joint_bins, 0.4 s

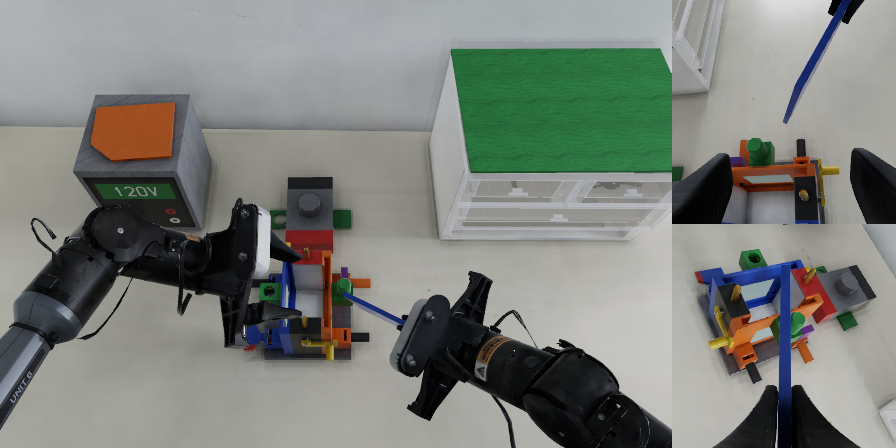R joints 43 61 -45 1 32 -29, 226 -84 247, 52 50 -69, 84 -44 31, 6. L joints -17 84 -65 -51 64 95, 271 62 265, 11 -74 -66, -99 -3 -13, 64. Camera 4 4 865, 51 0 -86, 1 -100 0

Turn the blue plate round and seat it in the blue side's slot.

146 157 91 82 143 216 0 146 126 136 120 128 107 204
